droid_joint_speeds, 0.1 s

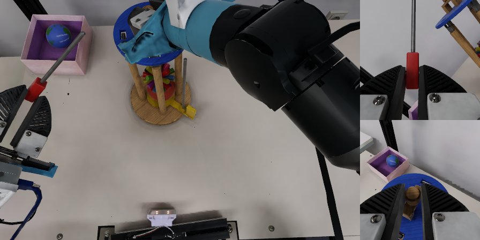R joints 35 90 -90 -3 38 3, 400 0 319, 69 48 -54, 57 -82 0, 20. L joints -1 50 -10 34 -45 18, 289 190 264, 91 -40 10, -22 -67 -70, 15. Camera 118 -34 622, 33 -2 -94, -4 -100 1

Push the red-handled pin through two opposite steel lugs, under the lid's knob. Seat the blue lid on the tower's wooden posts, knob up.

[0.00, -0.02, 0.13, -0.02, -0.10, 0.02, 1.00, 0.00, 0.00, 0.00, 0.00, 0.00, 0.00, 1.00]
